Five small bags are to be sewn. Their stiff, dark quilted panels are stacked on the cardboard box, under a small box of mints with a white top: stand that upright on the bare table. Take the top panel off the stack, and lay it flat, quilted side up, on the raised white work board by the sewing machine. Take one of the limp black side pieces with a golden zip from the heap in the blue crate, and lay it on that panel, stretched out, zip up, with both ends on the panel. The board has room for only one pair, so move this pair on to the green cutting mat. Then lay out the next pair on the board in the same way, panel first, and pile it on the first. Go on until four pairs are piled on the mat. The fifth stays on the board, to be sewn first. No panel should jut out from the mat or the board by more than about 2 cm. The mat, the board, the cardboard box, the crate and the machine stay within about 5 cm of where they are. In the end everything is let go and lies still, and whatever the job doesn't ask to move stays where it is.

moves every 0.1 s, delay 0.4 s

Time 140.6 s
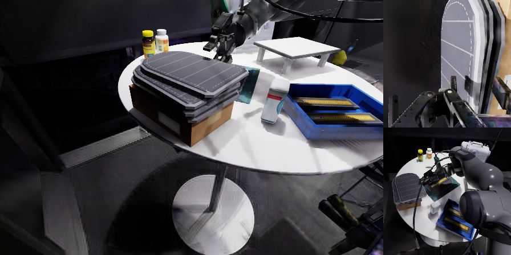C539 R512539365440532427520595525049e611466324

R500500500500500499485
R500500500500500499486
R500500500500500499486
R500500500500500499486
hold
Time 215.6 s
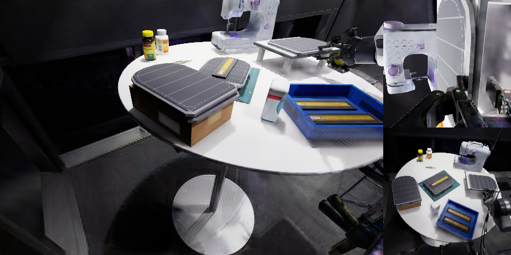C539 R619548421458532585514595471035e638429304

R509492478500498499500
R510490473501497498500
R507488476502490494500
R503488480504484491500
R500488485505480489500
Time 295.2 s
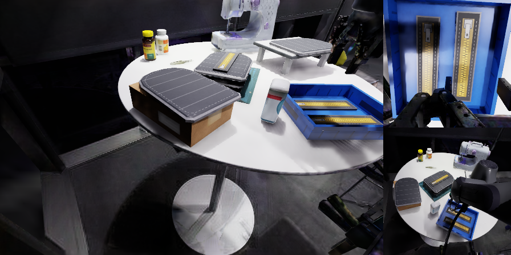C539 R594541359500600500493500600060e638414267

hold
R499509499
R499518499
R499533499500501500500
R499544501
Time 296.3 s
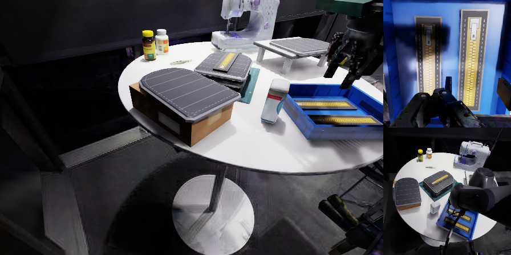C539 R595549358499600500496500600060e637414271

R498521505
R498518505
R499515505
R499515505
R499515505
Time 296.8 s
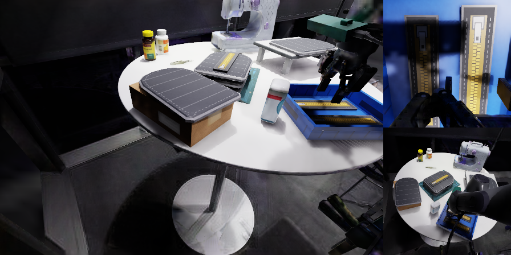C539 R595560358500600499498501600060e635417279

R499515505
R498513505
R498510504
R498508505
R498506505
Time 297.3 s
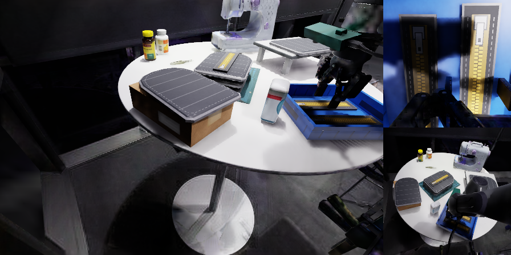C539 R595564358500600499498501600060e634418283

R498506505
R498505505
R498505504
R498504504
R499502504
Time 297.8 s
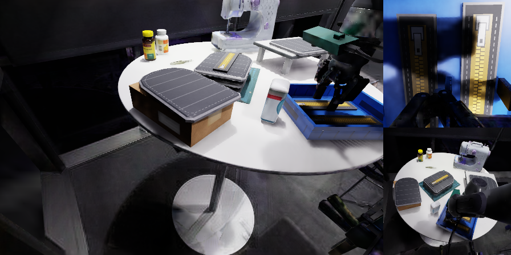C539 R595565358500600499498501600060e634419284

R499500503
R499499502
hold
hold
hold
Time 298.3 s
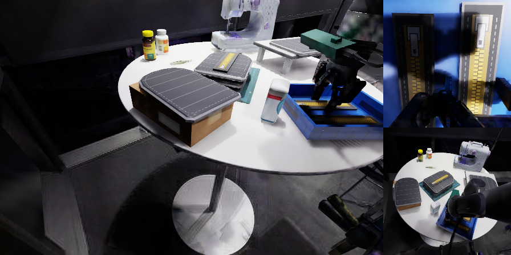C539 R595567359501600500496500600060e634419286

hold
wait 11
R501500499499500500460
R501499499499500500460
R500499500500500500460
R500499500500500501460
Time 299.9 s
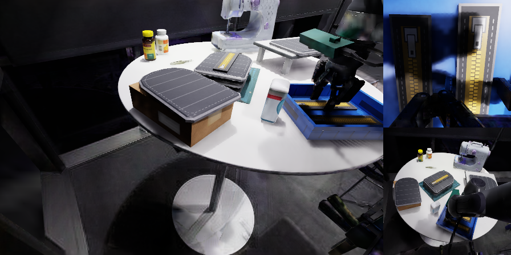C539 R594567359501600500496500600060e634419286

R500499500500500501460
R500499500500500501460
R500499500500500501460
hold
hold
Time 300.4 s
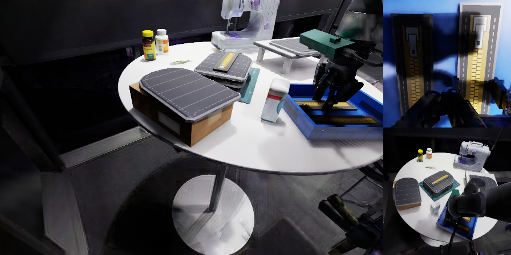C539 R595567359501600500496500600043e634419286

hold
hold
R500489500
R501478500
R501462499
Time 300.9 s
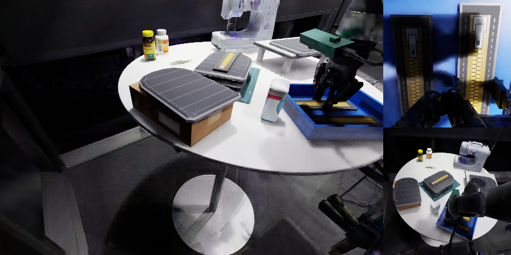C539 R594567359500600500497500600043e634419286

R501449499
R501449500
R501455499
R501472499
R501487499
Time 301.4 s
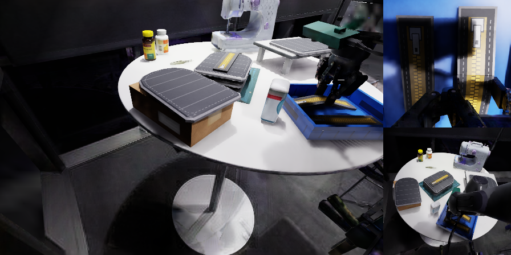C539 R594561359500600499497501600043e635418282

R501498500
R501503500
R501504500
R500503501
R500503501
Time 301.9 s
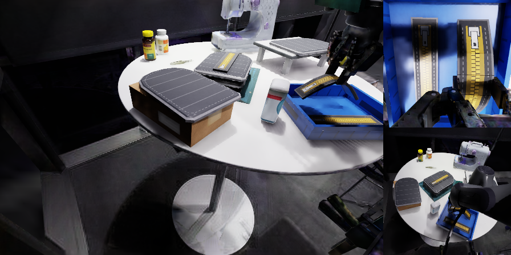C539 R594547359500600501496499600043e637414271

R499503501
R499502501
R498500502
R498499502
R498499503
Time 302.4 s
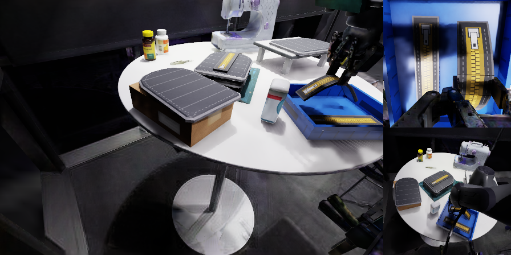C539 R595548359500600500496500600043e637414271

R499499502
hold
hold
hold
hold
